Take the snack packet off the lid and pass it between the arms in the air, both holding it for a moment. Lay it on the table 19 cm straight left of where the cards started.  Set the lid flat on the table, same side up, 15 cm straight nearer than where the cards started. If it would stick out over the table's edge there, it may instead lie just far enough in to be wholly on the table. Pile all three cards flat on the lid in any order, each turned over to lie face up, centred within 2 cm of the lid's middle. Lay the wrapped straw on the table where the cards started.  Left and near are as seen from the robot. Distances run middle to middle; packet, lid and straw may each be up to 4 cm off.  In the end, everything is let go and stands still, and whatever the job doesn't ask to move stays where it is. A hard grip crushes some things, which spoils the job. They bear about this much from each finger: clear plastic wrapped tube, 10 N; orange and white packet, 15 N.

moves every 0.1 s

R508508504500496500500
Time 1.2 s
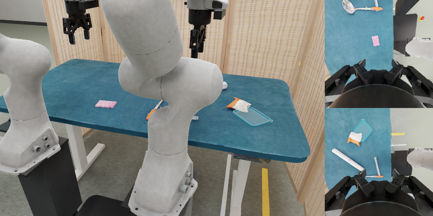C530 R528572470501600500465501406085e487487359 L412571513498600499461498408085e370486403

R516515509500491500500
R525525514500486500500
R532533517499483500500
R536538519499481500500
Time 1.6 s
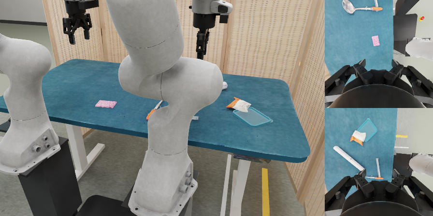C530 R533577473501600502476502403085e490484363 L412571513498600499461498408085e370486403

R536539520498480500500
R536539521498480500500
R536537522498480500500
R536536524498480500500
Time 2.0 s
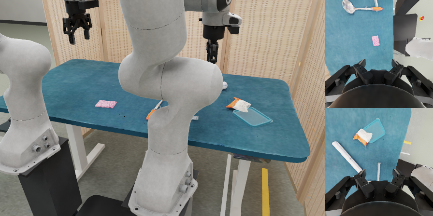C530 R543587477500600501493501400085e496480375 L412571513498600499461498408085e370486403

R536535524499480500500
R536536524499479499500
R537536524499479499500
R537537523498479499500
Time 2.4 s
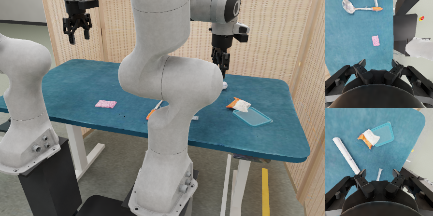C530 R552596483500600502512502401085e503479388 L412571513498600499461498408085e370486403

R537537524498480499500
R537538524498480499500
R536538525499480500500
R535538525499480501500
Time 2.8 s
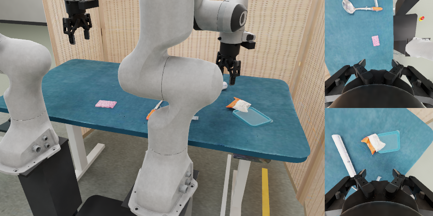C530 R562605487501600500530500405085e509480402 L412571513498600499461498408085e370486403

R535538526499480501500
R536539526500480500500
R536539526500480500500
R537540524500481500500
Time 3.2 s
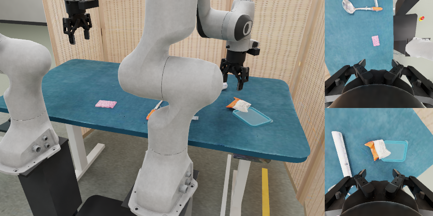C530 R571614494500600500548500412085e514483415 L412571513498600499461498408085e370486403

R537538522500482500500
R530530517500486500500
R527527516500487500500
R523524516500488500500
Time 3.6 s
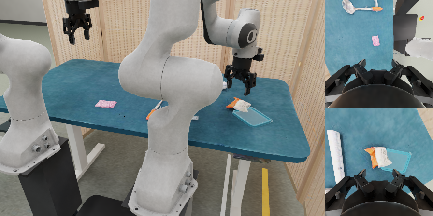C530 R579621497501600499560499420085e519488425 L412571513498600499461498408085e370486403

R520522516501489501500
R518521515501491501500
R516520513501492501500
R514518511501493500500
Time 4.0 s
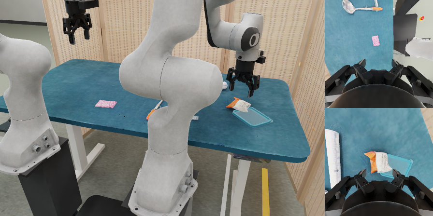C530 R583625500500600499566499425085e522491430 L412571513498600499461498408085e370486403

R512516510501494500500
R511514509501494501500
R510513509501494501500
R510513508501495501500
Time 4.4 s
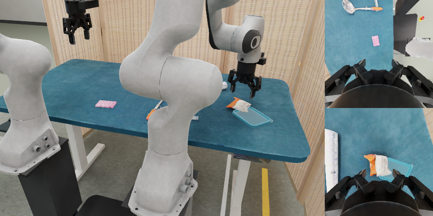C530 R586628501501600499569499428085e523493433 L412571513498600499461498408085e370486403

R508512507501496501500
R506510506501497501500
R504509505502497501500
R503507504
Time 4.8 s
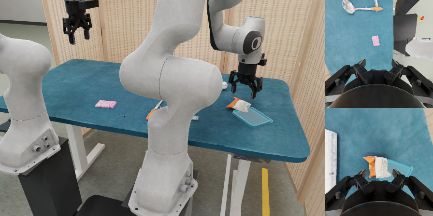C530 R587629502500600499571499429085e524494434 L412571513498600499461498408085e370486403

R502507504
R503506503
R502506503
R502505502
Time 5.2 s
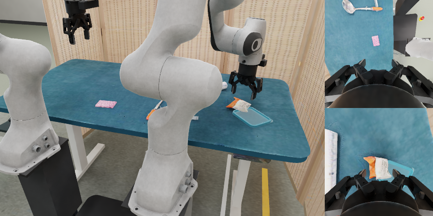C530 R587630503500600500572500430085e525495434 L412571513498600499461498408085e370486403

R501503501
hold
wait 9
R498506499
R497513498499498500500
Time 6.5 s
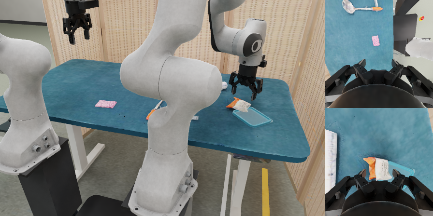C530 R588631503500600500572500431085e526496435 L412571513498600499461498408085e370486403

R497518498
R497521498
R498521498
R499520498
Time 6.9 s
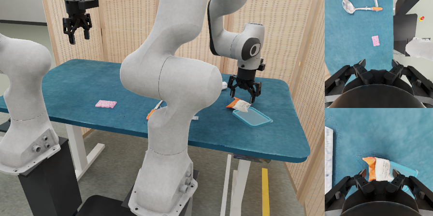C530 R587636503500600499573500432085e527497437 L412571513498600499461498408085e370486403

R500519498
R500518499
R500518499
R500517500
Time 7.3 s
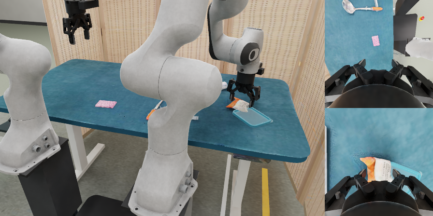C530 R586640502500600499573500432085e528499439 L412571513498600499461498408085e370486403

R501513500
R501509501
R501506501
R501504502
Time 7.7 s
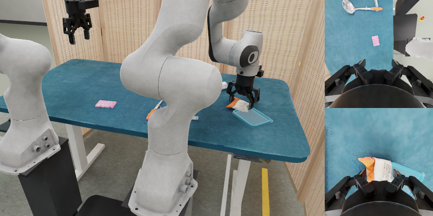C530 R586642502500600499573500432085e529500440 L412571513498600499461498408085e370486403

R501503502
R501503501
R501503501
R501503501
R501502501500500500492
R501501501500500500492
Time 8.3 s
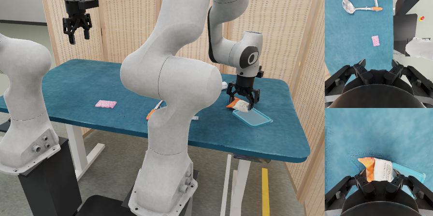C530 R586643502500600499573500432080e529501440 L412571513498600499461498408085e370486403

R501500501500500500494
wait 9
R500494500
R500489500
R500479499
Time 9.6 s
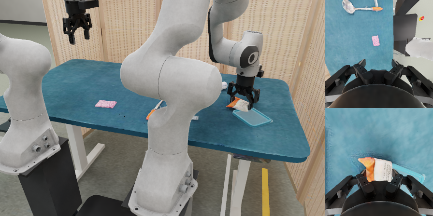C530 R587642503500600500573500432077e529501440 L412571513498600499461498408085e370486403

R499469498
R498457496
R497449494
R497447492
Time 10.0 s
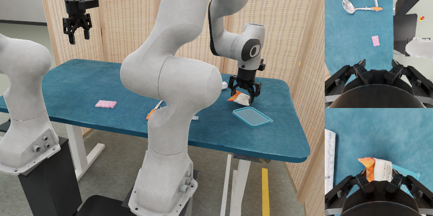C530 R588634505500600502573502432077e527497437 L412571513498600499461498408085e370486403

R496449490
R496463488
R495477488497501500500
R495489487496501499500
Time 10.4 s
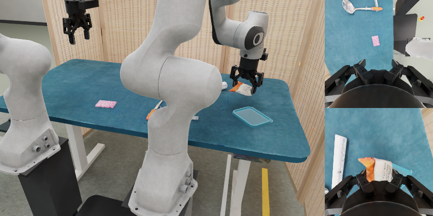C530 R588624506499600503574503433077e525493432 L412571513498600499461498408085e370486403

R495495487496501499500
R495496486496501500500
R495496487496501500500
R495495489497501500500
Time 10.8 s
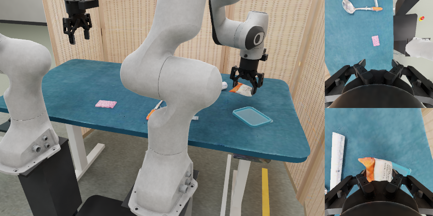C530 R588624504499600501574501433077e525493432 L412571513498600499461498408085e370486403

R495494493
R496495497
R497497499
hold
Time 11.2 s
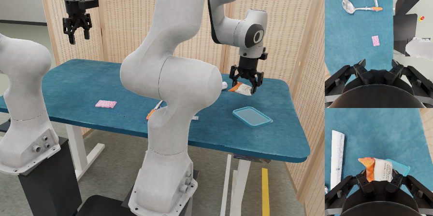C530 R586622503499600500573500432077e523492430 L412571513498600499461498408085e370486403

hold
R501502500
R502502501
R502501501
R501501501
R501501501
R501501502
R501501502
R501501502
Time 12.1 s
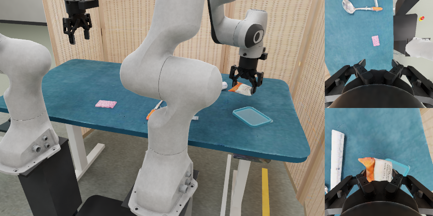C530 R586622502499600500573500432077e523492430 L412571513498600499461498408085e370486403

R490497503500504502500 L509501500497494499470
R478493504500508505500 L517503501494488497470
R464488505500512508500 L527504501491481495474
R454483507501514510500 L534506502488478495484
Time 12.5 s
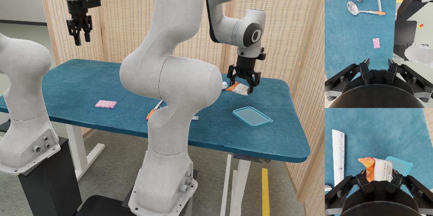C530 R582622503496600498568502427077e522491429 L416571513502600496472496404058e372485406

R448480507502516512500 L537506502486476495494
R446478505502516512500 L538506503485475495500
R446479503502517513500 L538506503485475495500
R446479502502517513500 L537506503485475495500
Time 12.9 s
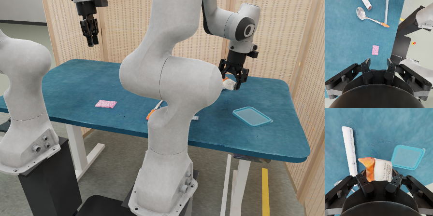C530 R568617505485599500556509418077e519488426 L426573513511598485495486401055e376482414

R446480502502517513500 L537505503485474495500
R446481502502517512500 L537505502485474495500
R446481503502517512500 L537505502485474495500
R445481503502517512500 L538505502485475495500
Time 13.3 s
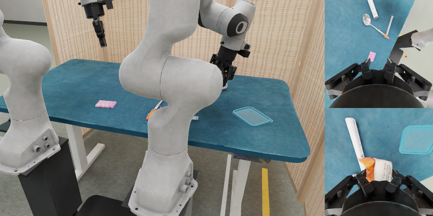C530 R554613507475597504541514410077e515486422 L437575514522595477518473406055e379480422

R445482502502517512500 L538505502485475495500
R446482502502517512500 L538505503486475495500
R446483501500517513500 L538505504486475495500
R446483501498516514500 L538505505487474495500
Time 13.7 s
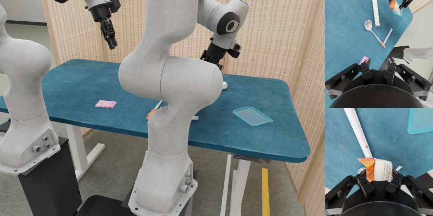C530 R540609508465593509524518405077e512483418 L447576513534589470538458417055e381479428

R447484502497516515500 L539506507487474495500
R447485503497516515500 L539507507488474495500
R448486503496516515500 L540508507488474495500
R447486503496515515500 L540508506488474495500
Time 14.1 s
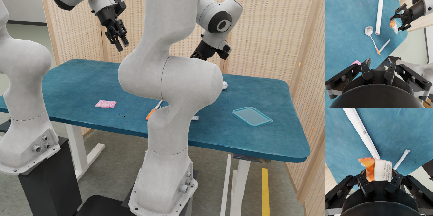C530 R525606510454588510508516402077e510482415 L458577515547583469554446435055e384478432

R447487503496515515500 L540508505488474495500
R447487504496515515500 L539508504488474495500
R448487503496516514500 L538509504488474495500
R449488503496515514500 L535510503488474495500
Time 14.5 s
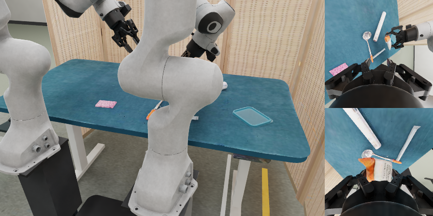C530 R510603511444582513492510401077e508482414 L469578516559576472563435457055e386478436

R462489501497512511500 L525510501491481497500
R467490500497510510500 L519509500493484498500
R471490501498510509500 L515508500494487499500
R472491501498510509500 L514506500495488499500
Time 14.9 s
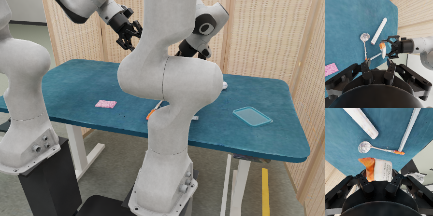C530 R501602512438577516482505402077e506481413 L475579517565572476566430472055e387479438

R474492501499508508500 L512506499496489499500
R477492500499507506500 L508506499497492500500
R481493500499506506500 L505506498498495500500
R483493501499506505500 L502505499499496501500
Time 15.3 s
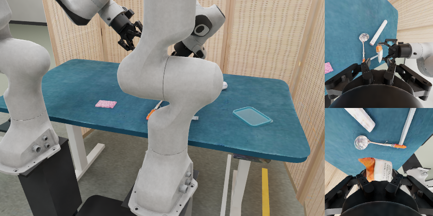C530 R496601513435574517477502403077e505481413 L477579517567570477567429477055e387479438

R485493501500506505500 L502505499500497501500
R485493501500505504500 L501504499500497501500
R485493500500505504500 L502504498
R486494500500505504500 L501504498
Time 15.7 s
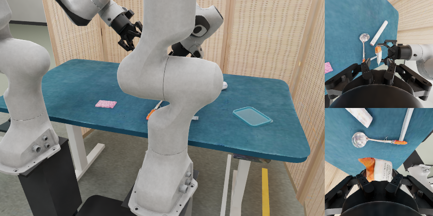C530 R492600513434572518474500404077e505481413 L477580517567571478567429478055e387479438

R489494500500504503500 L501503498
R493495500501503502500
R495495500501503502500
R496495500501503502500
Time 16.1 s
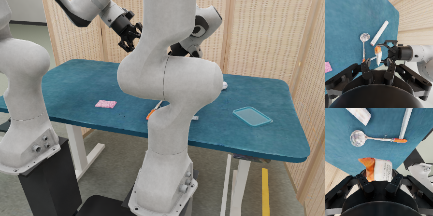C530 R491600513433572519472499404077e505481412 L478581517567571479568430479055e387479438

R496496500501503502500
R497496499
R498497499
hold
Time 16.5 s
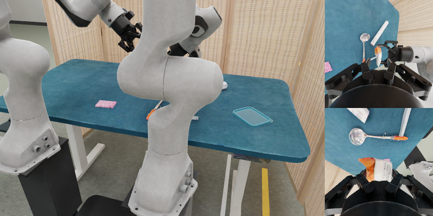C530 R490599513432570520471499404077e504481411 L478581517567571479568430479055e387479438

hold
R502501501
R502502501
R502502502
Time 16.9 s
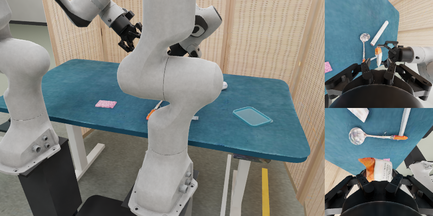C530 R490598513432570521470499405077e504481410 L478581517567571479568430479055e387479438

R502502502
R502502502
R501502502
R501502502
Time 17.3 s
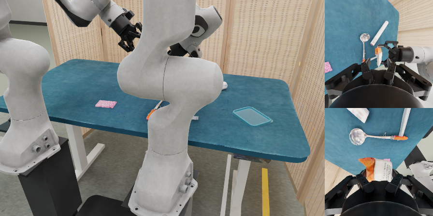C530 R490598513432570521470499405077e504481410 L478581517567571479568430479055e387479438

R500502501
R500502501
hold
L508510497
L517520494
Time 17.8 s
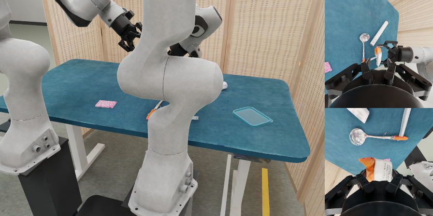C530 R490599513432571521470500405077e504481411 L478581516567571479568429479055e388479438

L527531491
L533540490
L529539493
L523534497
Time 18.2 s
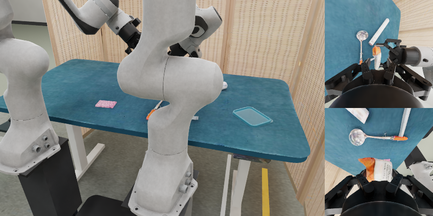C530 R490599513432571521470499405077e504481411 L486589512567571480569430481055e391479442

L519526501
L518520503
L518517504501502498500
L519516504501502498500
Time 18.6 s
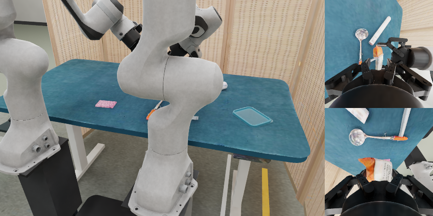C530 R490599513432571521470499405077e504481411 L489594511567571479569430481055e394480445

L516513504501502498500
L512511505
L510508506502502499476
L508506506502502499476
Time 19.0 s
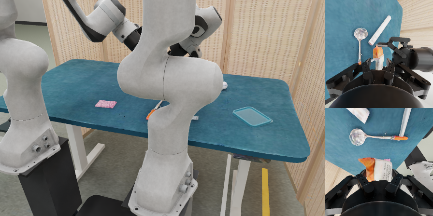C530 R490599513432571521470499405077e504481411 L491595511567571479568429482046e395480447

L508505506502502499480
L508505505501502499489
L507505505
L506504504
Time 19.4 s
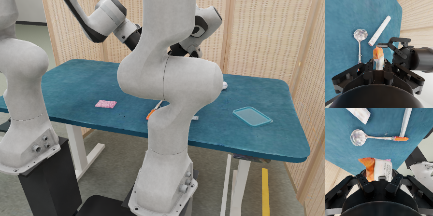C530 R491599513433571521469500405077e504481411 L491596511567571479568429480030e396481449

R498499499 L505502503
R497498498 L504501502
R497498498 L502499501
R497498498
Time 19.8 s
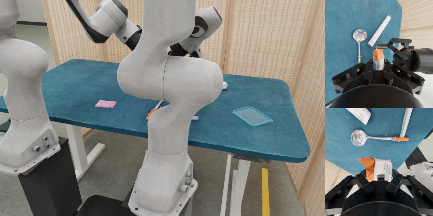C530 R491599514433571521469500405077e504481411 L492597512567571478568429480030e397481450

R497498498
R497498498 L500498499
R497498497 L500498499
R497498497 L500498499
R497498497 L500498499
R497498498 L500498499
R498498498500499500508 L500498499
R498499498500499500508 L500498499
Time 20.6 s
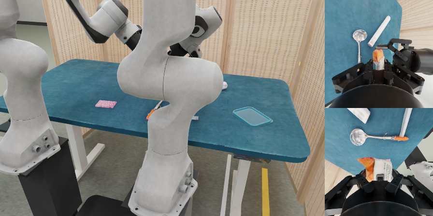C530 R490599513432570521471499404082e504481411 L493597512568570479567429480030e397481450

R499499499500500500506 L499498499
R503500500 L497500500
R504501501 L495500501
R505501500 L495500501
R505501500 L495501501
R505502500 L495501501
R505502500 L495501500
R505502500 L495500500
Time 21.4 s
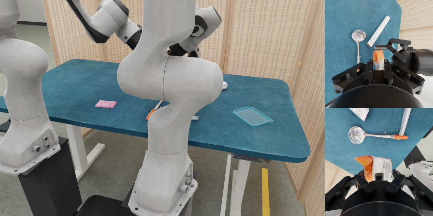C530 R489598513431570520471499404085e504481411 L494597512568570479567429480030e397481450

R515492497 L496500500
R525482494 L496500499
R532474491 L497501498
R539477487498502498500 L489502498
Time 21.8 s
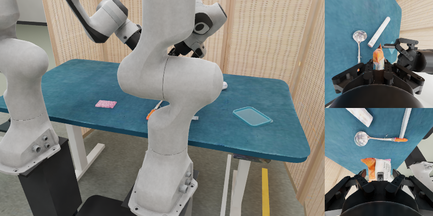C530 R496595513433571523469502405085e504480408 L493597513568570479567429480030e397481450

R542482484495504496500 L481504498
R541489484493505496500 L476505500
R541497484491506495500 L466506501500502499500
R541504484491507495500 L460506500500503498500
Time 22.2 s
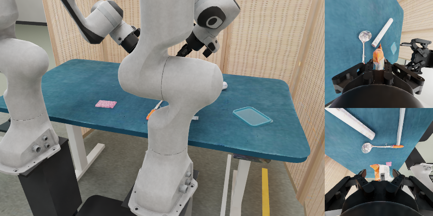C530 R509592510439575525463500407085e505479404 L485599514568571481568430481030e395480449

R541508485491507494500 L457506499499503498500
R543510486490508494500 L455506499499503498500
R545512487490509493500 L454505499499503497500
R545513490491509492500 L457505498499503497500
